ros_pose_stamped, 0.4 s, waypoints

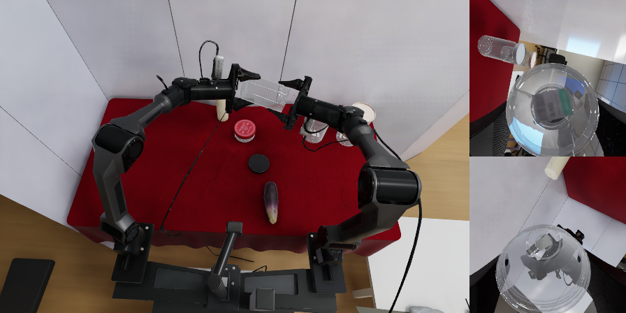R 388 -136 337, 53 81 -23, -76 34 -56, 81. L 419 -60 338, 27 -94 -21, 27 -14 95, 82. Camera -195 -33 976, 50 3 -87, 5 -100 0
right_pose: {position: {x: 0.3879, y: -0.1359, z: 0.3370}, orientation: {x: -0.563, y: 0.548, z: 0.117, w: 0.608}}
right_gripper: {position: 0.0812}
left_pose: {position: {x: 0.4190, y: -0.0604, z: 0.3379}, orientation: {x: 0.754, y: 0.192, z: 0.019, w: 0.628}}
left_gripper: {position: 0.0817}

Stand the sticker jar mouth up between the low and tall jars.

right_pose: {position: {x: 0.3870, y: -0.1359, z: 0.3362}, orientation: {x: -0.563, y: 0.548, z: 0.117, w: 0.608}}
right_gripper: {position: 0.0683}
left_gripper: {position: 0.0998}
